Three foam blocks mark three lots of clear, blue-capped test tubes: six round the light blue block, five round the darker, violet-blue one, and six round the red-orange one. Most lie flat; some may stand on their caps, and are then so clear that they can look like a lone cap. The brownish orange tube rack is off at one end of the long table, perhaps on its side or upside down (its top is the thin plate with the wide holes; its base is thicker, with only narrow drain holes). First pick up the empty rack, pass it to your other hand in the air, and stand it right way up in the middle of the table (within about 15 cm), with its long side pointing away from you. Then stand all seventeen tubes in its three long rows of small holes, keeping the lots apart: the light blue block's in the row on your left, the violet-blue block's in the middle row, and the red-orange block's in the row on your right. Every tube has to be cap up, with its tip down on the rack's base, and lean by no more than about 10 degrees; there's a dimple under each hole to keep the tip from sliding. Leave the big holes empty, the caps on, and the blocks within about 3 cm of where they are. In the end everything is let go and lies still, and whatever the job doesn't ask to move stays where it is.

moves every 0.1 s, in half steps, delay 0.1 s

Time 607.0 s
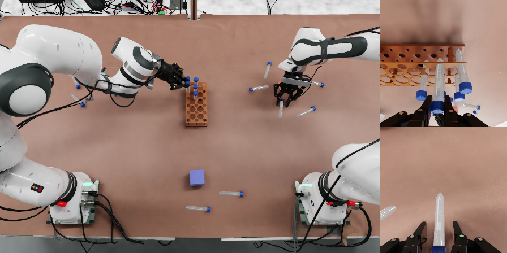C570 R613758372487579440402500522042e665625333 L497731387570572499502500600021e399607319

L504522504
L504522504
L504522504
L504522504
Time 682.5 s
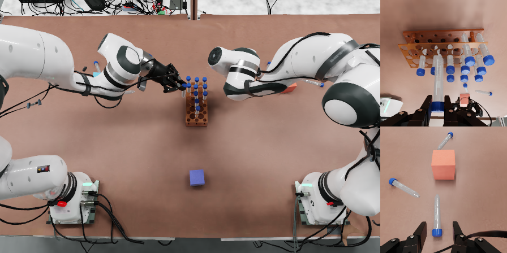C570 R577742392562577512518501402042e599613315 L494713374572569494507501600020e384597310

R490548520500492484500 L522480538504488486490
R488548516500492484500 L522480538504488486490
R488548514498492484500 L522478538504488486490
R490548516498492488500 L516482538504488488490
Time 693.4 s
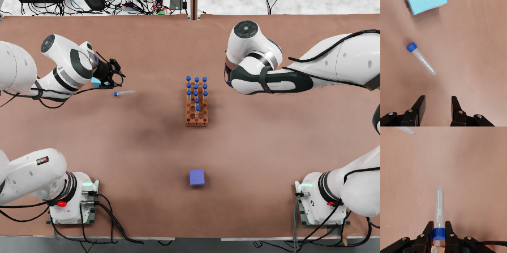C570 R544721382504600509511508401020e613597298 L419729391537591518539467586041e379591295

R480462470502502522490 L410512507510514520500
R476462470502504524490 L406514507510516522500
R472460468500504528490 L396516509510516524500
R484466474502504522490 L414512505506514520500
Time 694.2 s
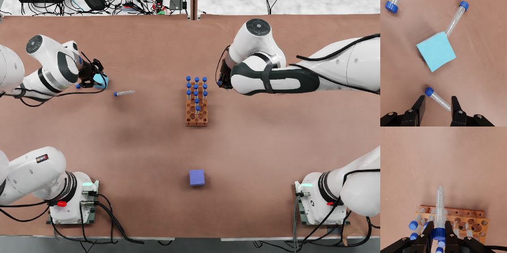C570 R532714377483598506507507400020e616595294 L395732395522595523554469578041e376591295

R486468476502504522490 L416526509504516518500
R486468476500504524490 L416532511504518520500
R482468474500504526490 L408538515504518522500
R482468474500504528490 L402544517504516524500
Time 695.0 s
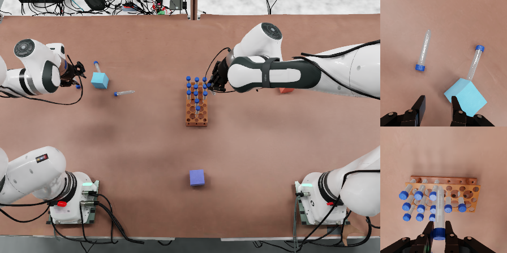C570 R520709371458591502503504400020e617594292 L367737398502596528571479567041e369593300

R500486484500506524490 L454540512502514520500
R504490486500506522490 L462538514500514518500
R508492490500506520490 L466538516500512518500
R510494494502506518490 L470536514500512516500
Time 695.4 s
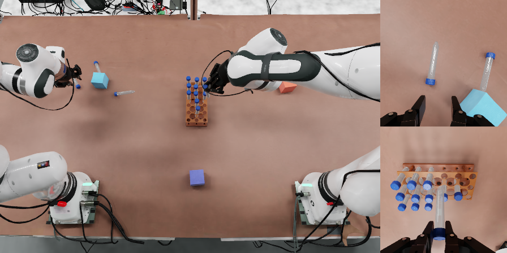C570 R516709369446584500502501400020e617594291 L360741399494595530577486562041e367595304

R512496496502506514490 L474536514500510514500
R516496498502506510490 L480532512500508512500e516518542
R516500498500506510490 L480532510498508514500e524520544
R516504500500506512490 L482534508498510516500
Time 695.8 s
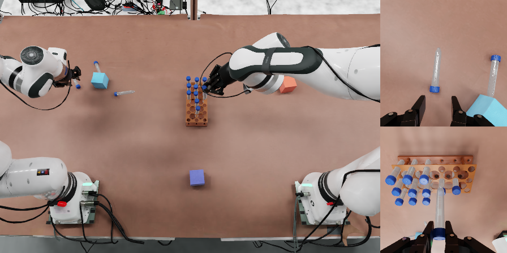C570 R514708368439579500501500400020e617594291 L357743400488594531580491559041e368596308

R516508500498504516490 L482536508498512520500
R516510500498504516490 L482536510498512520500
R518510500498504510490 L482532510498508516500
R518508500 L484526510498506510500
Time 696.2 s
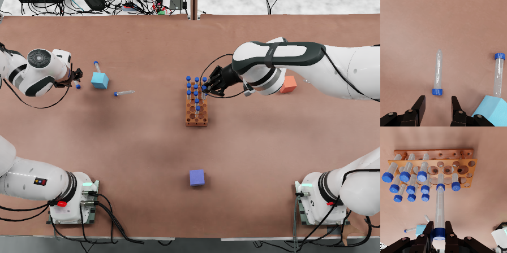C570 R514709368433574500500500400020e617594292 L357745400483593532583497555041e372597311

R516506498 L484522508498504506500
R514502496 L482518506
R516502498 L480516504
R516502500 L480516502
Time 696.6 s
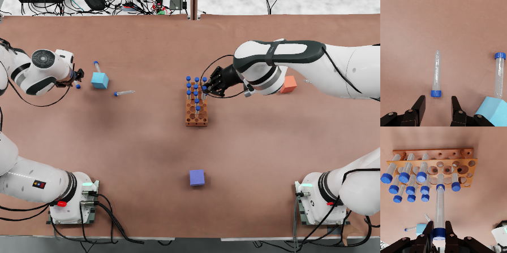C570 R514710367432573500499499400020e617594292 L357746401481593532584498554041e374598313

R514500500 L484514502
R510496500 L490512502
R506494498 L498508502
R502492498 L502502502
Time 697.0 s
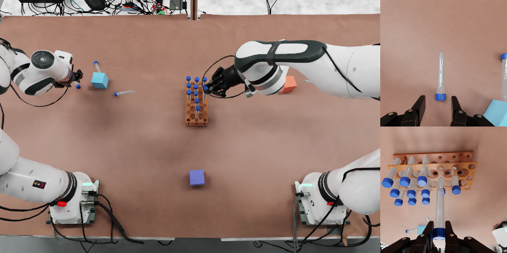C570 R516711368432573500499499400020e617594293 L354748401480593531584500554041e375599314

R502492498
R502492498 L502496500
R502496498 L504496500
L504496498
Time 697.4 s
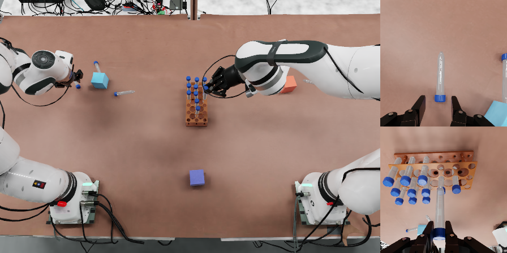C570 R516710368432573501499499400020e618594292 L354748401480593531585500553041e375600315

L502496498
L502496498
L500496498
L500496498
L500496498
R502530502 L498514502
R504560502 L496532506
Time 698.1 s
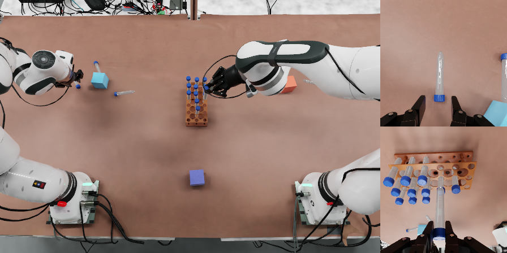C570 R516710367432573501498499400020e618594292 L355748401480593531585500553041e375600316

R504564502 L494534506
R500570506 L492546510
R494568508 L490552514
R490554510 L490550514
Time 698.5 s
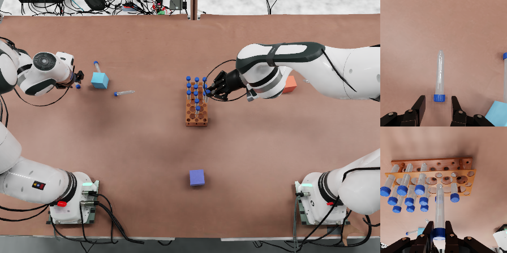C570 R518716366432573501498499400020e617595293 L354751401481593531584499554041e376602318

R488542512 L490548514
R486528514 L492536512
R484518516 L494524510
R482514516 L494516508
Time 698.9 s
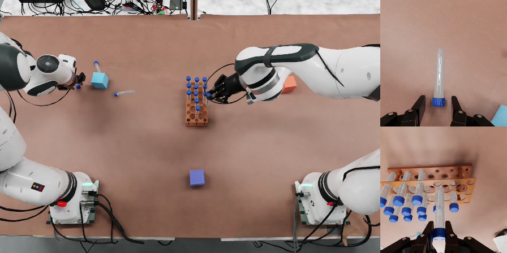C570 R519721366432574501498499400020e615596296 L354756402481593531584500554041e379606323

R482512516 L494510506
R482514516 L492510506
R484516514 L494510504
R488518512 L494514504
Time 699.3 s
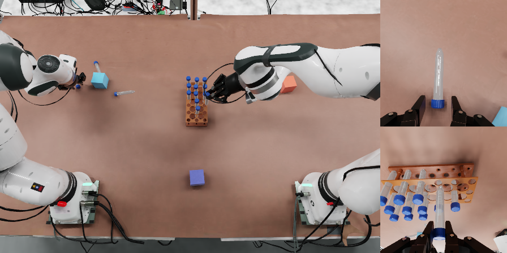C570 R518721367432573501498499400020e614596297 L354757403480593531584500554041e380606324

R494518508 L496516502
R498516504 L498516502
R500514500 L498516502
R502512498 L498516504
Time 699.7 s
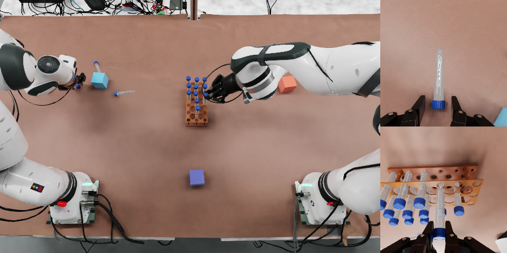C570 R517725368432573501498499400020e612598300 L354757403480593531584500554041e381607325

R502510498 L496514504
R502514498 L496512504
R502516498 L496510502
R502526498 L496510502
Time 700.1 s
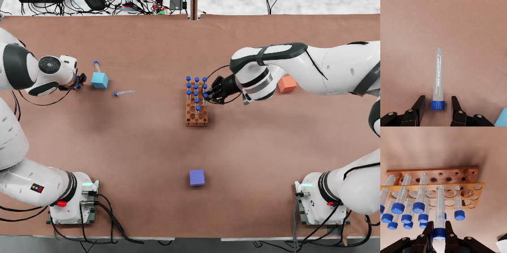C570 R517727368432573501498499400020e611599301 L354758403480593531584500554041e381608326

R502530498 L496508502
R502526500 L498508502
R500524500 L498506502
R500518500
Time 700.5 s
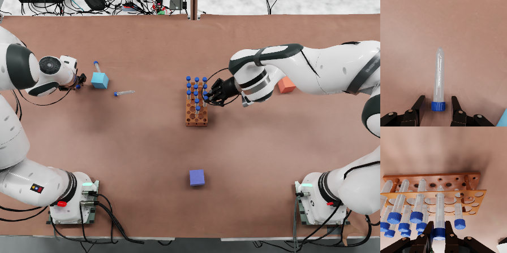C570 R517732368432573501498499400020e609601303 L353759403480593531584500554041e382609327

R500516500
R502514500
R502514500
R502512500
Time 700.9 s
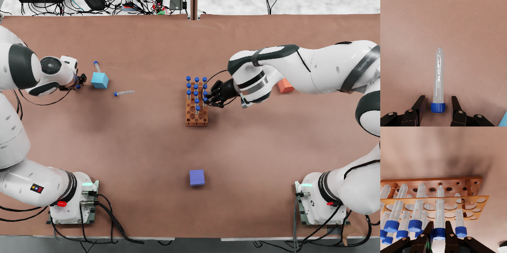C570 R517735368432573500498499400020e608603305 L353760403480593531585500553041e382609327

R502508500
hold
hold
R502494500502500500514 L502498498500500500460
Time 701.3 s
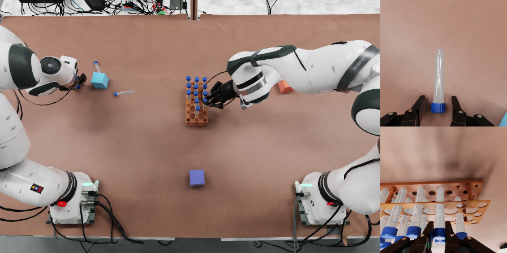C570 R517737368432573500498499400020e607604306 L353760403480593531585500553041e382609327

R504492500502500500509 L502498498500500500460
R504492498502500500509 L502498498500500500460
R504492498 L500498498500500500473
R502492496 L500498498500500500479
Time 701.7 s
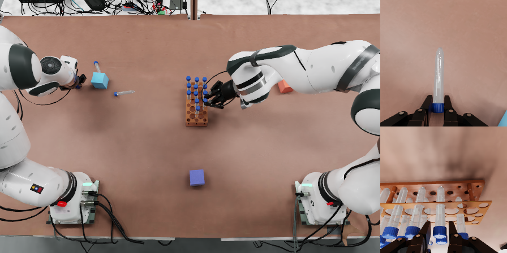C570 R517737368432574501498500400029e606604307 L353760403480593531585500553020e382609327

R502492496 L500498498500500500479
R502492496 L500500498500500500479
R504492498
R504494498
R504494498
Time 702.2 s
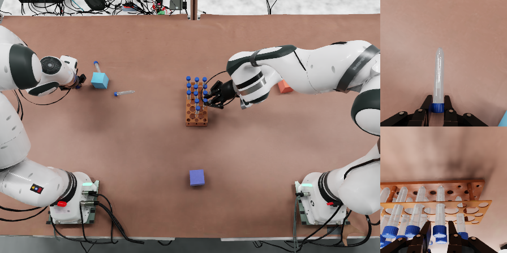C570 R516737368432574501498500400029e607604306 L353759403480593532585500553020e383609327

R504498496
R506500496
R506502494
R506502494
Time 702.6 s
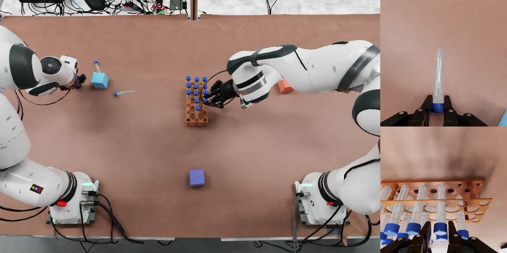C570 R516736368432573501498500400029e607603306 L353759403480593531585500553020e383609327

R504500496
hold
hold
hold
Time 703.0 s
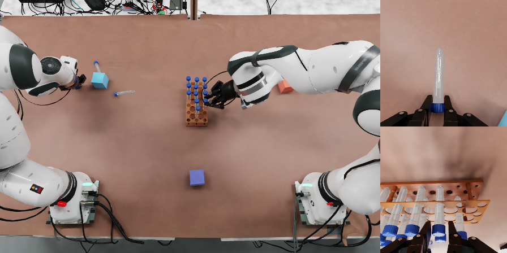C570 R517737368432574501498500400029e607603306 L353760403480593531585500553020e382609327

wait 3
R500476500 L500482500
R500450500 L500464500
R516436504512488500513 L504438508500496500490
R534430504522476498513 L508414512502492498490
R564444506528470498512 L510392516502488498490
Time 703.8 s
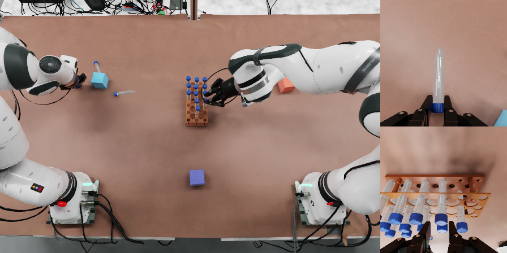C570 R517731369432573502501504400036e609601303 L354758404480593531584500555020e380607325

R586458509530468498500 L512380514502486498490
R586476509526472498500 L510394504500488498490
R592486509524470498500 L518398498498486496490
R590490509526468498500 L522402496496486494490
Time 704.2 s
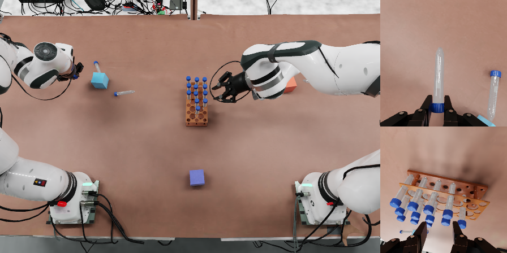C570 R527725371432573505514520403042e616596298 L356743409479592533579496561020e374600314

R580492510524470498500 L520414494494486494490
R582494512524470498500 L526410494494486494490
R586494511526470498500 L528406492494484492490
R578494510524472498500 L528412492494486492490
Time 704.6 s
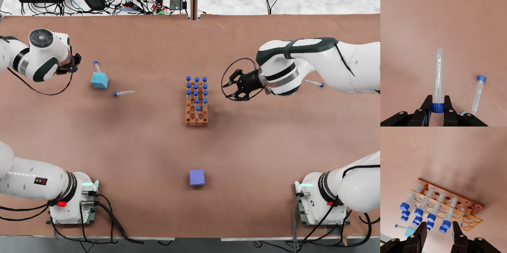C570 R540724373432573506527533410042e621594295 L360732411479593531573494568020e373595305

R584494509526470498500 L534408492492484490490
R588494511526468498500 L542406492492482488490
R580496510524472498500 L544416492492484488490
R584496513524472498500 L556418490490484486490
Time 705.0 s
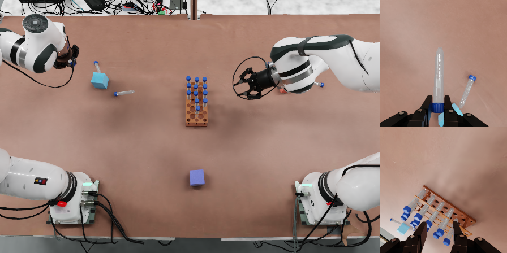C570 R552724375432573507539544420042e625593294 L364720411481594527565492575020e373592297

R586498513526470496500 L566422484488482482490
R578498512524472496500 L566430484488484482490
R582498512526470498500 L576436478486484478490
R586498513528468498500 L584442473486482476490
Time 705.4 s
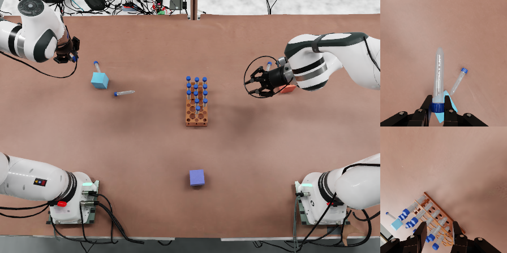C570 R564725378433573509550554432042e628593293 L372711410486596522557490582020e374590292

R580500512524472498500 L580450472486484478490
R584500513524472496500 L588458467486484476490
R588502513526470496500 L596462463486484474490
R580500512524472496500 L592468465486486474490
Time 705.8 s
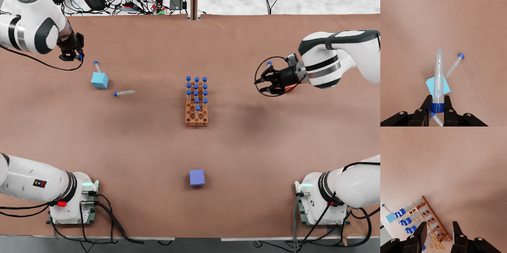C570 R577726380432573510559562447042e631592294 L382706407494599516548489587020e374590289

R584502513526472496500 L596472463486486474490
R588504513526470496500 L602474461486486472490
R580504514524472496500 L596476461486488474490
R586508515524472494500 L600478459486490472490
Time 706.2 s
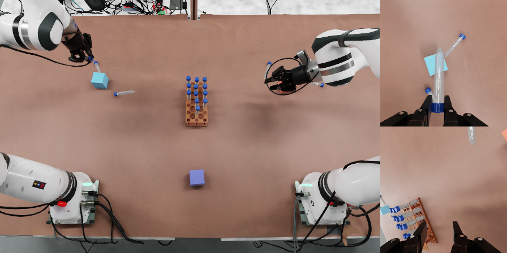C570 R589726383432572512565567465042e634592294 L394704403505599510540489591020e375590288

R590512517526470494500 L602478459486490470490
R582514518524472494500 L596480461488490472490
R586518519524470494500 L598482459488492472490
R592522523524470492500 L604484457488492472490
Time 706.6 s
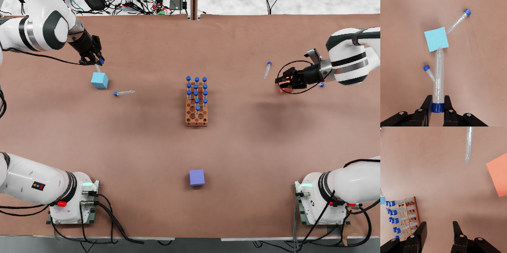C570 R600726384432572514570570484042e636592295 L406704399516599506533489594020e376589287

R586524525522472492500 L598486457488492474490
R590528531522470492500 L600488455488492472490
R594532533524468492500 L604490453488494470490
R590534531520470492500 L596492455488494472490
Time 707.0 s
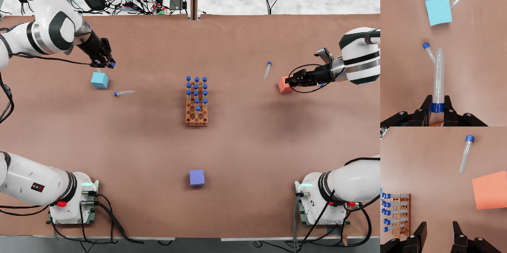C570 R612727385432571517573569503042e639593296 L419704395527596502527490596020e376589287

R594536533522470490500 L598494457490496472490
R598538531522470490500 L602494457490496470490
R590536529520472490500 L594494463492498472490
R596536529520470490500 L598498465494498470490
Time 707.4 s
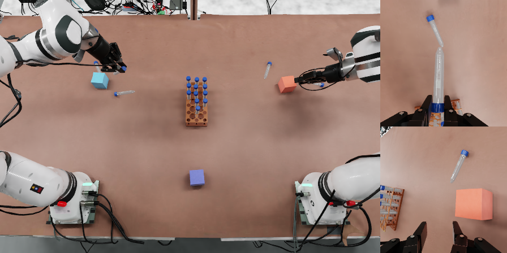C570 R624729389432571519573564522042e641595301 L431704389539592498521493598020e377589287

R600538529522468490500 L600500467494498470490
R594538527520470490500 L594502473496500472490
R598540527520470490500 L598506475496500472490
R600544525520468490500 L602506477498498470490
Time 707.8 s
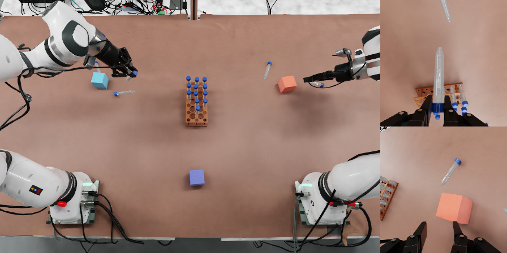C570 R635731392432571520572557540042e643597306 L443705384550587495517496598020e379590287

R594542523518470490500 L596506479498498472490
R596544523520470490500 L598506477498498470490
R598546523520468490500 L600506477498498470490
R588544521518470490500 L592504479500498472490
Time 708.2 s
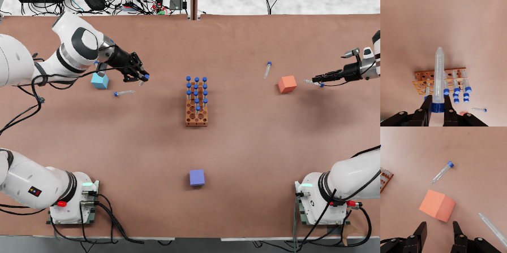C570 R647734395433570522568547556042e646600312 L456706380561579494513497599020e381590289

R586546519518468490500e538546558 L596506479500496470490
R584548517520468488500e538546556 L600504477500496468490
R574546518518470490500 L594504479500496470490
R568546516520470490500 L596504479500496470490
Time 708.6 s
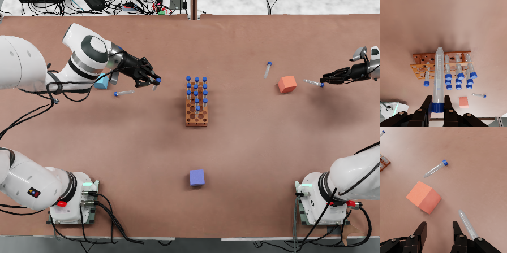C570 R658737397433571524562535570042e650604317 L469707376571570494510499600020e384591292

R564546516520468490500 L600504481500496468490
R556546514518468490500 L594500483502496470490
R548546512518470490500 L594500485502496470490
R542546510516470492500 L590496489502496470490
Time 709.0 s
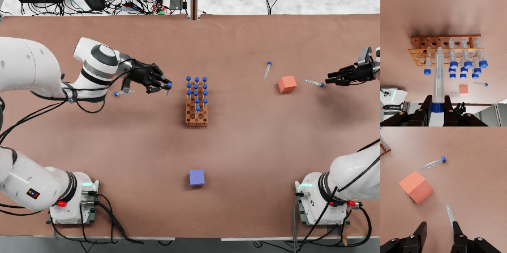C570 R665740399434570525554521581042e653607320 L480709372580560495506500600020e387592295

R536544508514474492500 L586494491502496472490
R532540508510476494500 L578490496502496474490
R526538506510478494500 L568488498502498476490
R520534506508480494500 L560486500502498478490
